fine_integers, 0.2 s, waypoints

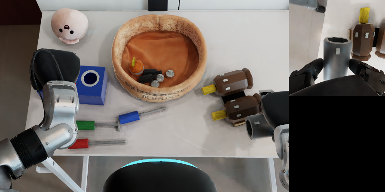R 282 -235 78, 3 -6 -100, 97 26 1, 47, tips -17 56 129, -18 112 126, -50 44 58. L 340 214 130, 4 30 -95, 100 -9 1, 40, tips 11 59 125, 13 107 131, 46 41 54. Camera 1 3 849, 40 4 -92, 3 -100 -3
28152,-23522,7809,18737,24476,-445,4718,-1699,5563,12874,-1823,11242,12607,-5017,4388,5839,33995,21371,13026,-21556,-19730,-3526,3991,1099,5880,12453,1266,10722,13112,4611,4081,5432

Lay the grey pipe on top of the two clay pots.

34589,-19715,10590,17233,25207,-447,0,-1697,5577,12872,-1823,11242,12607,-5016,4389,5830,31172,24065,13462,-22866,-22020,-1044,4550,1083,5938,12446,1247,10644,13096,4610,4081,5426
